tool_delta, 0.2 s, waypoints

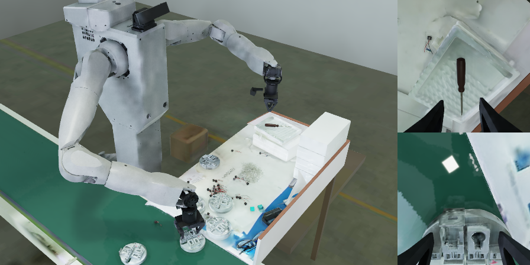R -37 1330 1204, 0 100 0, 92 0 40, 67. L 361 1117 1855, 0 100 1, 13 -1 99, 37. Camera 1348, 0 56 83, 100 0 0

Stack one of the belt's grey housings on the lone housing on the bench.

R500500501500500499467 L500500500500500500501
